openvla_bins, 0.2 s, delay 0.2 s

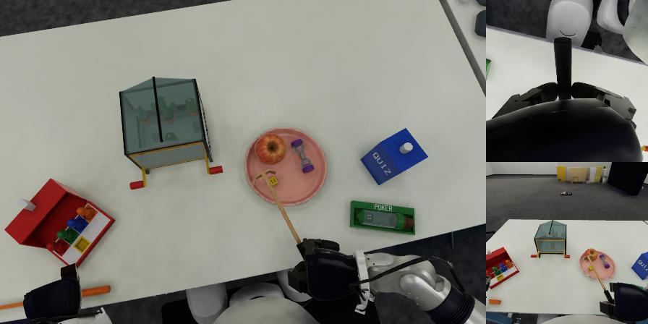R 130 200 623, -14 1 99, -90 41 -13, 17, tips -19 72 129, -17 92 122, -47 35 52. L -344 272 629, -23 32 92, -14 -95 29, 34, tips 21 63 132, 18 100 130, 49 36 55. Camera 755, 0 -30 -95

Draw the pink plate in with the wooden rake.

128 127 128 128 128 128 0 128 128 128 128 128 128 128 128 128 128 128 128 128 128 128 106 128 128 128 128 128 128 128 128 128
